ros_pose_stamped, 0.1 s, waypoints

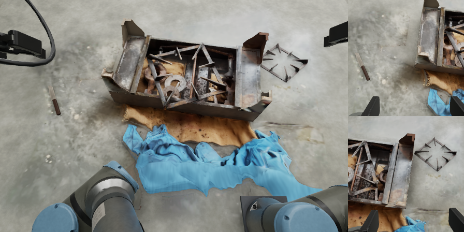R 376 -366 523, 50 -1 -87, 0 -100 1, 87. L 369 354 504, 45 -2 -89, -1 -100 1, 88. Camera 56 7 838, 42 1 -91, 0 -100 -1
right_pose: {position: {x: 0.3755, y: -0.3657, z: 0.5235}, orientation: {x: 0.966, y: -0.001, z: 0.260, w: 0.005}}
right_gripper: {position: 0.0873}
left_pose: {position: {x: 0.3690, y: 0.3538, z: 0.5038}, orientation: {x: 0.973, y: -0.006, z: 0.231, w: 0.006}}
left_gripper: {position: 0.0876}

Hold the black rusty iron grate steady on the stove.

right_pose: {position: {x: 0.4282, y: -0.3284, z: 0.4826}, orientation: {x: 0.966, y: 0.085, z: 0.244, w: -0.013}}
